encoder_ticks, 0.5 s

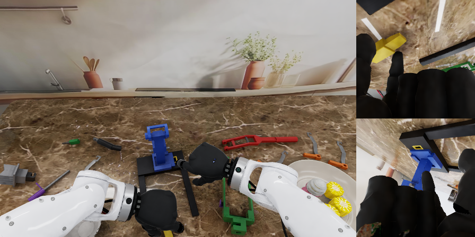R joints -73 -62 54 -79 -92 -30 -21, 469 -51 72, -3 50 -86, -72 -61 -33, 46, tips -8 -118 205, 7 -175 197, -25 -133 94, -8 -135 88, 8 -125 80. L joints 61 -54 -26 -83 87 -40 17, 325 20 15, -36 -13 -92, 36 -93 0, 30, tips -11 129 200, 0 164 191, -23 131 94, -13 128 84, 4 124 76. Camera 160 -10 625, 69 0 -73, 0 -100 0
1215,1340,2667,1155,1007,1703,1809,46,-8,-118,205,7,-175,197,-25,-133,94,-8,-135,88,8,-125,80,2740,1436,1750,1100,3035,1588,2244,30,-11,129,200,0,164,191,-23,131,94,-13,128,84,4,124,76

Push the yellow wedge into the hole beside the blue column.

1215,1340,2667,1155,1007,1703,1809,46,-8,-118,205,7,-175,197,-25,-133,94,-8,-135,88,8,-125,80,2705,1473,1742,1032,2955,1567,2179,33,-11,129,200,0,164,191,-23,131,94,-13,128,84,4,124,76
